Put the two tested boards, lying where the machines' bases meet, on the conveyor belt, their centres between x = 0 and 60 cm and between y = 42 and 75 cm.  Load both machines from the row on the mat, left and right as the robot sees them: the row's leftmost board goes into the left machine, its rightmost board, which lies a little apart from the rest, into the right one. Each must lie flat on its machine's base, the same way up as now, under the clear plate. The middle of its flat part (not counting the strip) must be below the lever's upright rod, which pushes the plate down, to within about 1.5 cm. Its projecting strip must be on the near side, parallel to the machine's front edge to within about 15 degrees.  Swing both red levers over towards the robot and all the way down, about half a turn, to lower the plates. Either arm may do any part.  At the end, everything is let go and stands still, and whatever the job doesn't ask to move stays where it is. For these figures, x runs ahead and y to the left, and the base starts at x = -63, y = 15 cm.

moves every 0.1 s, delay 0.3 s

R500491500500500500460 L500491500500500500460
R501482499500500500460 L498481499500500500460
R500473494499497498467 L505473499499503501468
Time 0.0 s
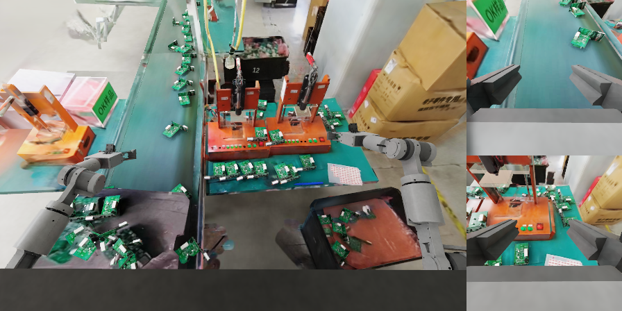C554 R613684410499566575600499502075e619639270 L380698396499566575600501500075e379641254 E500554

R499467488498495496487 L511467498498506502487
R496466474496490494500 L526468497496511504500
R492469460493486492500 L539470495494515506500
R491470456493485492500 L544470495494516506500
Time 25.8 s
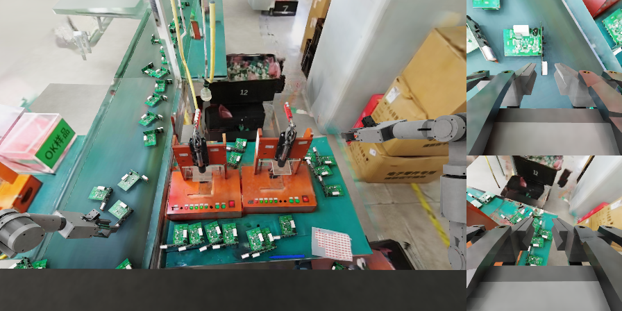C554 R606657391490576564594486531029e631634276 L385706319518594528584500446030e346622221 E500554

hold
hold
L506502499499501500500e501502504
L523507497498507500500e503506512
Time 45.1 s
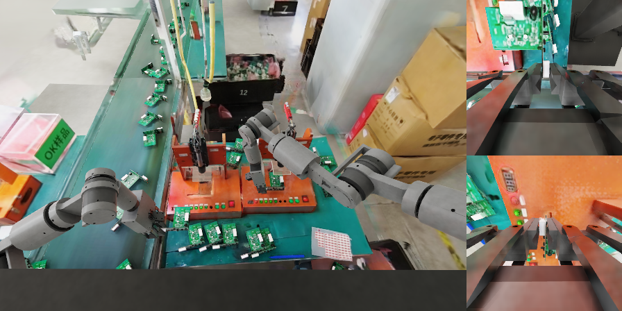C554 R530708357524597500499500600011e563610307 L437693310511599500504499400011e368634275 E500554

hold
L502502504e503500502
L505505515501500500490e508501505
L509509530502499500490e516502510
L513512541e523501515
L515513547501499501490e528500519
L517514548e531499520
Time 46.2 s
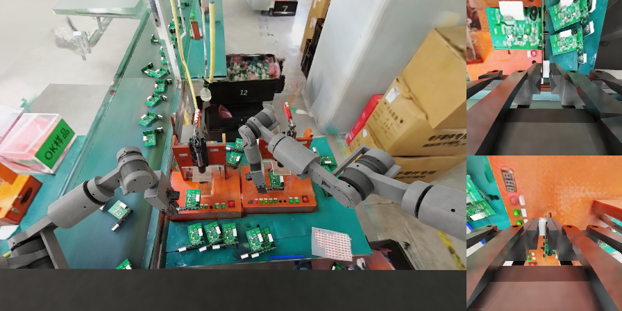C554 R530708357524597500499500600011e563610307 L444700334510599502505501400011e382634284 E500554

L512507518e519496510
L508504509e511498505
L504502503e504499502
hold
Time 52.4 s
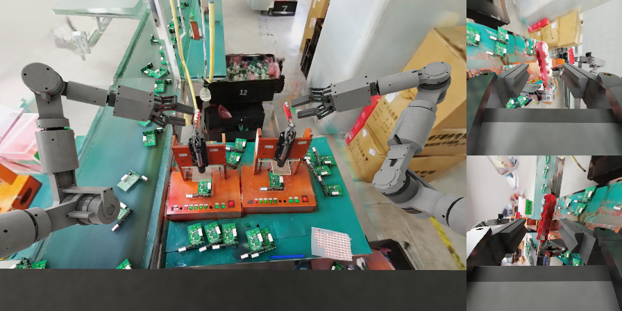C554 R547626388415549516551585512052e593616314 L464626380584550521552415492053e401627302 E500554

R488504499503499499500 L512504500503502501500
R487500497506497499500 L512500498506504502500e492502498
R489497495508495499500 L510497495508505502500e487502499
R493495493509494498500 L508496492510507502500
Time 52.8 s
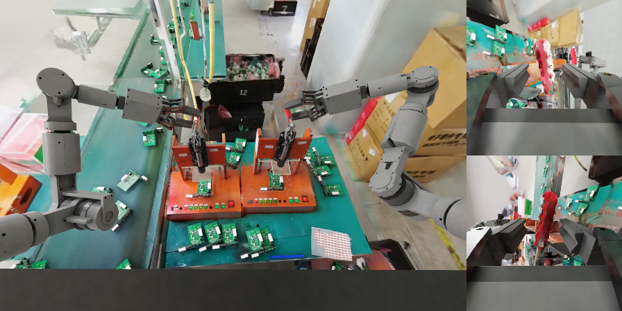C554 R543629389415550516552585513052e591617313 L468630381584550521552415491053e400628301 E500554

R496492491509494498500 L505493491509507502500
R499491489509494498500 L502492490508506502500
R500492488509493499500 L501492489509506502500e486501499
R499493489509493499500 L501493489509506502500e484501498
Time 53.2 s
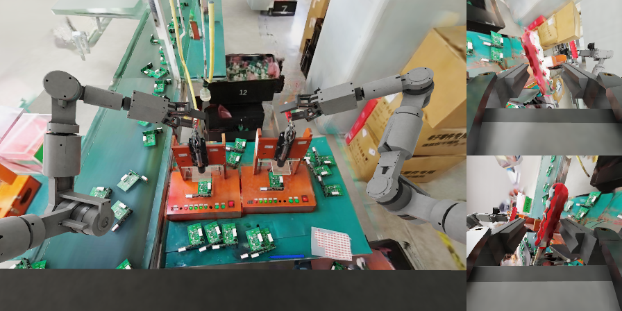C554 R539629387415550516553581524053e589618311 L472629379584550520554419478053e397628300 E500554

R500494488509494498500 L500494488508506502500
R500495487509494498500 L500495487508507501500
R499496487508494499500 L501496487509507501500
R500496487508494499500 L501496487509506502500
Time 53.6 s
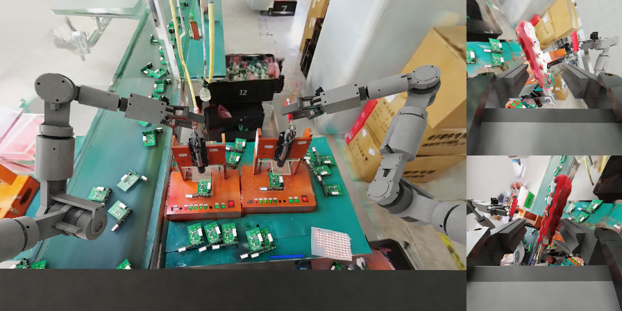C554 R539625382415550515551574542054e590619309 L472627374584551519554425461054e392629299 E500554

R500497486509494499500 L502497486508506502500
R499498486509494499500 L502499486508506501500
R500500486509494499500 L501499486509507501500e488503494
R500501486509494498500 L501500486509507502500e487502494
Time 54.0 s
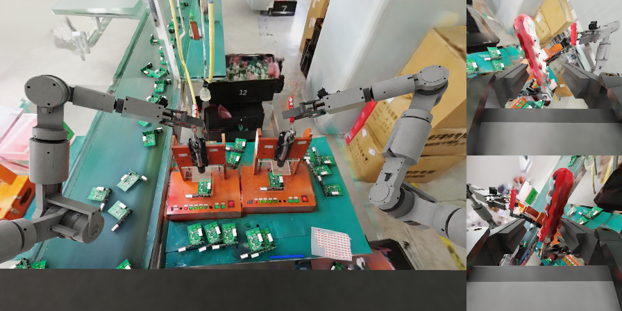C554 R539623377415550514549568555054e591621308 L472624370584551518552432448055e390629298 E500554

R500501486508494498500 L501502486508506502500
R500502486508494499500 L501503486508506501500
R500503486510493499500 L501503486510507502500
R500505487512492498500 L501504486512508502500
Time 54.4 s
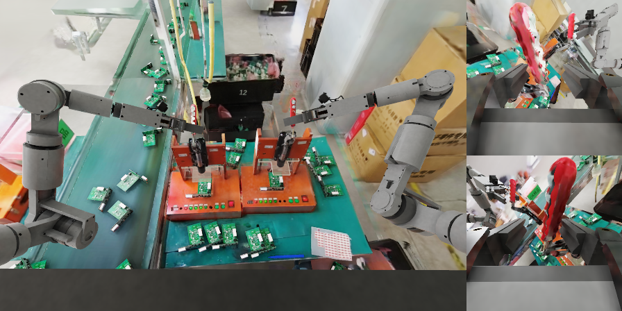C554 R539623371415550514544556570055e592623304 L472624363585551517547443433055e386630295 E500554

R500506487513491498500 L501505487513509502500
R500506488514491498500 L501506487513509502500
R500506488514491498500 L500507488513509502500
R500507488513491498500 L500508488513509502500
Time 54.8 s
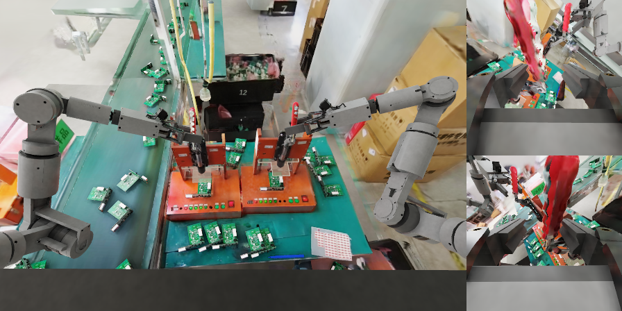C554 R539624365414550512536542583055e594626300 L473625358585550515540458419055e384632291 E500554

R500509489513491498500 L501509489514509502500
R500509490514492499500 L501509490514509502500
R500510491514492499500 L500510490513509502500
R500511491513491498500 L500510491513509502500
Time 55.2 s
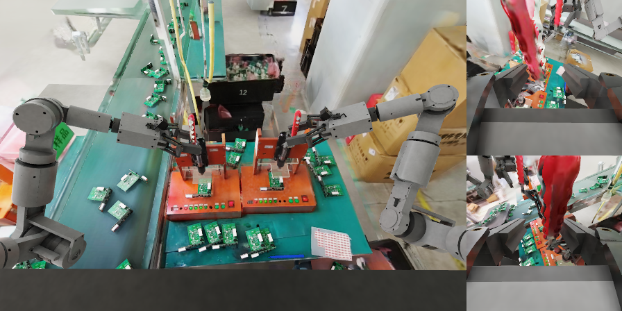C554 R539627361414550511526524593055e597629296 L473627353585550514530475408055e381633288 E500554

R500511493513491498500 L500511492513509502500
R500511493513492498500 L500512492513509502500
R501512493513492498500 L500512493514509502500
R501513495514491499500 L500512494514509502500
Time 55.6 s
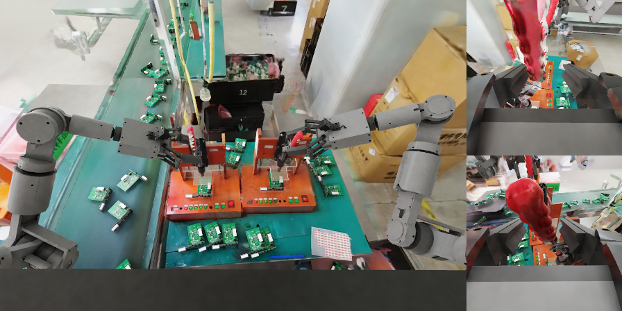C554 R539631356414550510513502599055e601632290 L474631349586550513516497401055e378634283 E500554

R500513496514491499500 L500513495513509502500
R500513496513492498500 L500514496513508502500
R500513498513492499500 L500513498513509501500
R500513499513491499500 L500513498513509501500
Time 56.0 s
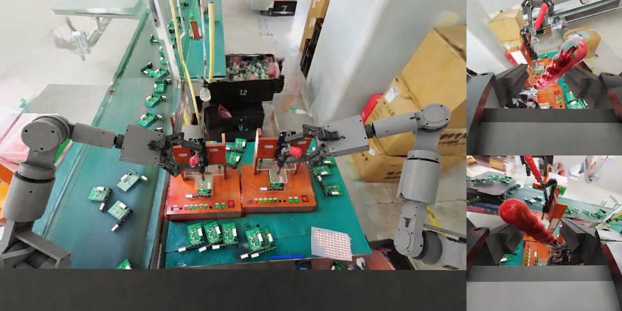C554 R539637353414550509497477597055e605634285 L474637346586550511499523403055e374635279 E500554

R500513499513492498500 L500513499513508502500
R500513499513492499500 L499514499513508502500
R501513500512492499500 L499513500512508501500
R500513501511493499500 L500513501511508501500
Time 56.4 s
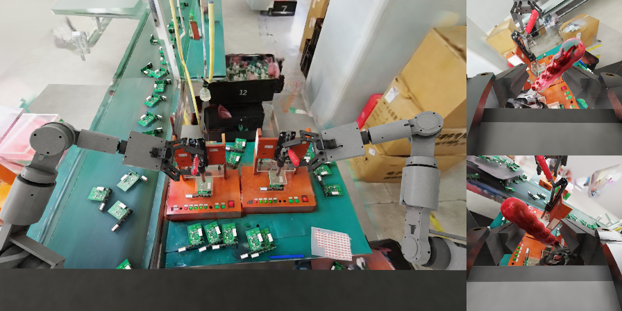C554 R539642353414550508485460590055e608635282 L474641345586550510487540409055e372635277 E500554

R500513502511493499500 L500513502512508501500
R500513502512493499500 L500513502512508501500
R500512504512493499500 L500513503511507501500
R500512504511492499500 L500513504511507501500
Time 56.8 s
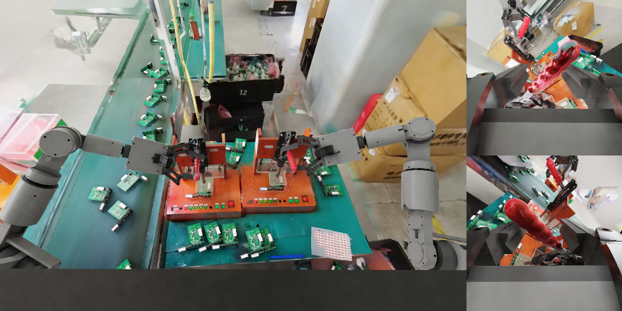C554 R539648353414550507473441576055e611636279 L474648345586550509474559423055e369635276 E500554

R500512505511492499500 L500512505511508501500
R501512506512493499500 L499511506512508501500
R500507504506497499500 L500506504506504500500
R500502501 L500502501
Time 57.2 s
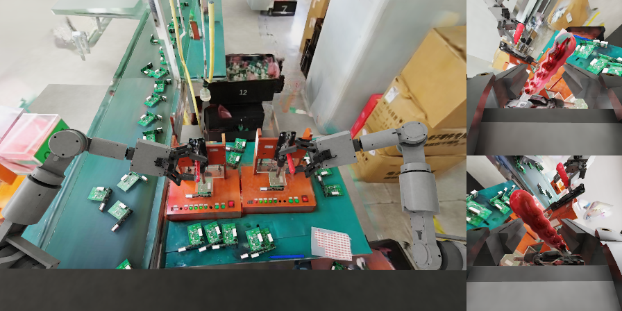C554 R539653355413549506464429560055e614636279 L474653347587549508465571440055e368634276 E500554

R506492500 L493493500
R511483500 L488484499
R523476499 L477477498
R532473497 L468473498
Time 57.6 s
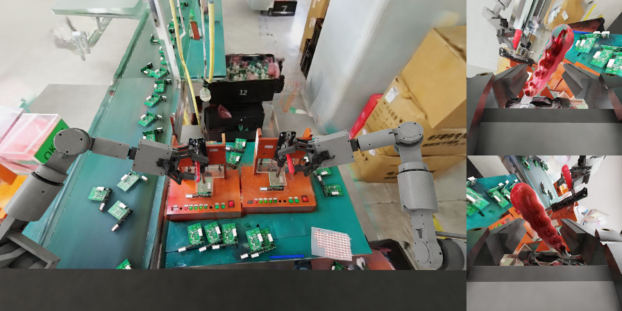C554 R539654356413550506460424552055e615636280 L474654348587549506461576448055e366633278 E500554

R536471498 L464472498
R538471498 L462472498
R522484499 L478484499
R505497500 L495497500
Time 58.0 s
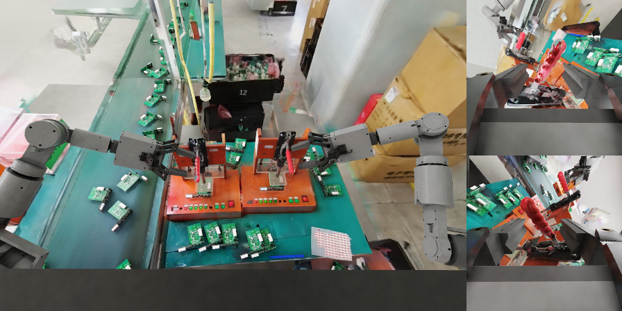C554 R550645355414550506460425553055e621634283 L463645347587550506461575447055e359631279 E500554

hold
hold
hold
hold
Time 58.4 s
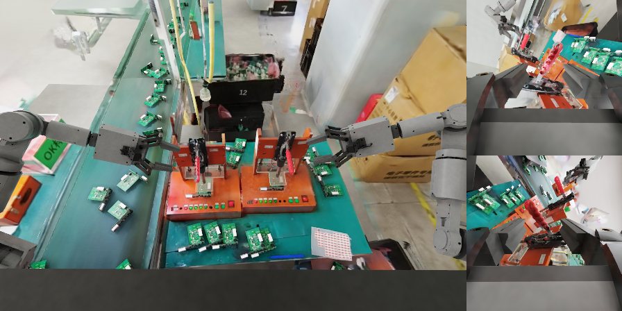C554 R558639354414550506460425553055e626632285 L455639347586550507461575447055e353628279 E500554

hold
hold
hold
hold
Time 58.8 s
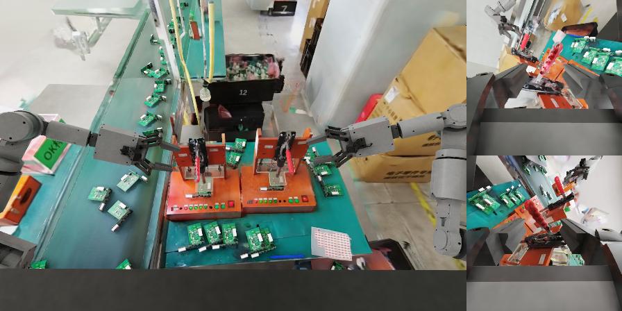C554 R558639354414550506460425553055e626632285 L455639347586550507461575447055e353628279 E500554

hold
hold
hold
hold
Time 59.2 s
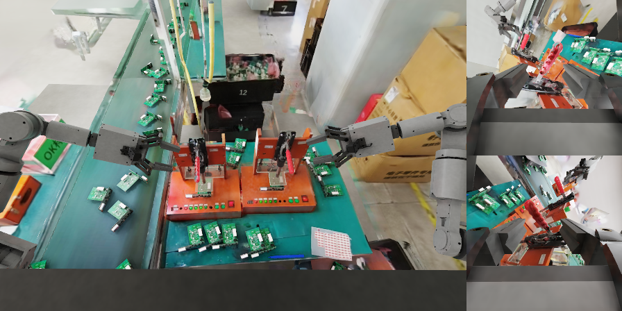C554 R558639354414550506460425553055e626632285 L455639347586550507461575447055e353628279 E500554

hold
hold
hold
hold
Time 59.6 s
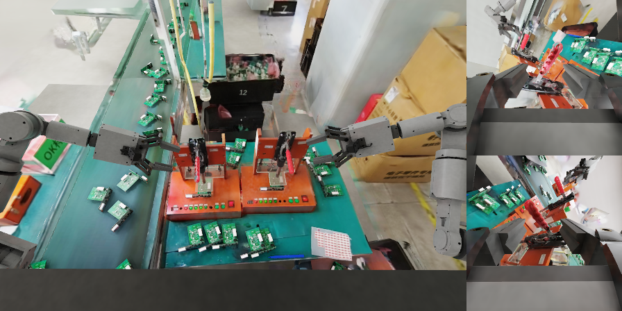C554 R558639354414550506460425553055e626632285 L455639347586550507461575447055e353628279 E500554

done
